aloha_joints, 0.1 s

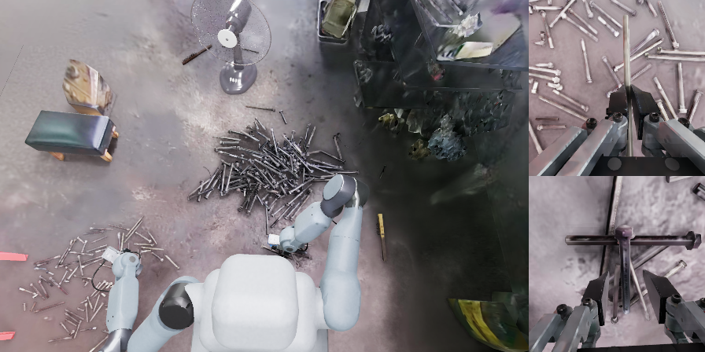R joints 25 79 -125 110 94 -25 23, 229 -108 107, 0 0 -100, 99 -11 0, 36. L joints 115 -52 -63 -100 -90 21 -48, 153 689 172, 18 53 -83, 90 -42 -8, 6. Camera 56 -19 1564, 36 2 -93, 4 -100 -1
[2.002, -0.912, -1.100, -1.751, -1.575, 0.362, -0.831, 0.06, 0.438, 1.384, -2.178, 1.925, 1.644, -0.435, 0.405, 0.36]

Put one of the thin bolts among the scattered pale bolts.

[1.974, -0.927, -1.069, -1.662, -1.534, 0.304, -0.767, 0.00, 0.404, 1.388, -2.181, 1.885, 1.630, -0.427, 0.398, 0.36]
